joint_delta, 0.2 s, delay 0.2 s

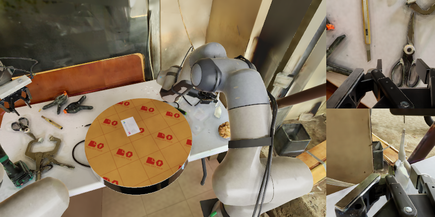R joints -2 57 15 -84 -66 83 -32, 584 -444 47, -30 -89 -34, -95 32 1, 31. L joints 33 32 -13 -97 4 121 -27, 596 533 120, -10 -10 -99, -73 68 1, 57. Camera -187 -10 865, 67 -12 -73, -17 -99 0

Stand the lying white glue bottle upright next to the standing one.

R510511497534511480494470 L500500500500500500500499
